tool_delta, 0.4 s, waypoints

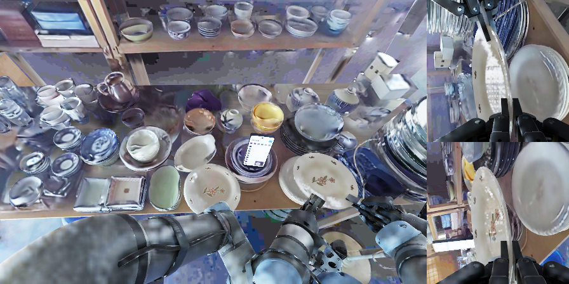R 419 576 170, -58 44 68, 22 89 -39, 6. L 304 573 170, 61 46 64, -26 88 -39, 6. Camera 751, 2 85 53, 100 -3 0

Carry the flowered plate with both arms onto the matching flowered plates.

R437377500500474483494 L466426391506473489494
